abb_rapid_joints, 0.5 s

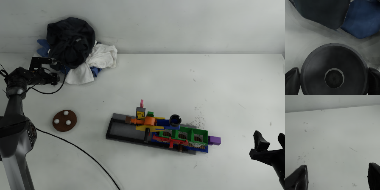R joints -6 31 -29 -2 25 2, 235 -325 262, 90 -12 -42, -13 -99 1, 56. L joints 21 149 -133 -28 46 39, 624 455 51, 64 -7 -76, -10 -99 1, 65. Camera 18 25 774, 57 0 -82, 0 -100 0
T_ROB_R: MoveAbsJ [-6.4,31.2,-28.9,-1.9,25.5,2.0], vmax, fine, tool0;
T_ROB_R: g_MoveTo 56.3;
T_ROB_L: MoveAbsJ [21.0,148.9,-133.3,-27.7,45.5,39.2], vmax, fine, tool0;
T_ROB_L: g_MoveTo 65.4;

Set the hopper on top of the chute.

T_ROB_R: g_MoveTo 57.5;
T_ROB_L: MoveAbsJ [21.0,146.7,-135.9,-25.7,49.8,36.2], vmax, fine, tool0;
T_ROB_L: g_MoveTo 54.5;
